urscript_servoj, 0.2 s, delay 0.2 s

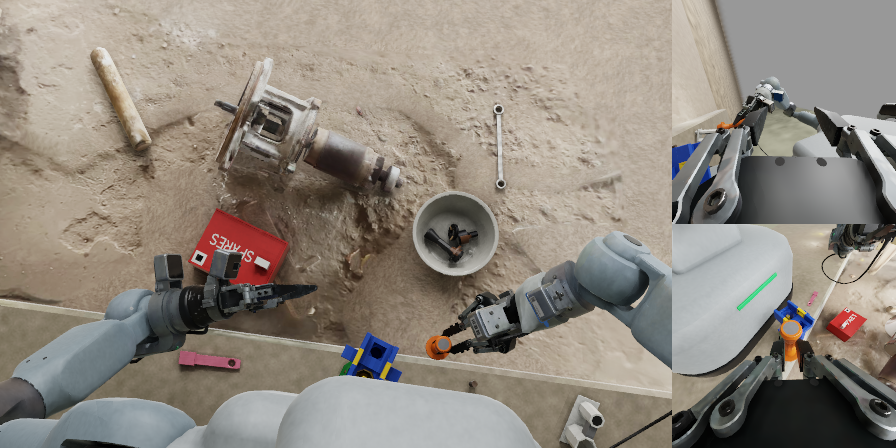R joints -20 24 -54 106 18 13 -58, 186 -107 350, -39 65 -65, 86 51 0, 16. L joints 72 -40 16 -78 -90 23 86, 233 112 448, 23 -88 41, -17 38 91, 65. Camera 100 44 1551, 21 3 -98, 14 -99 0
servoj([-0.3471, 0.4250, -0.9476, 1.8464, 0.3106, 0.2229, -1.0129]) # right
rq_move(215) # right
servoj([1.2502, -0.6994, 0.2781, -1.3527, -1.5711, 0.3933, 1.5006]) # left
rq_move(92) # left

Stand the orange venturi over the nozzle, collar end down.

servoj([-0.3637, 0.4475, -0.9625, 1.9088, 0.2703, 0.1458, -0.9574]) # right
rq_move(255) # right
rq_move(90) # left
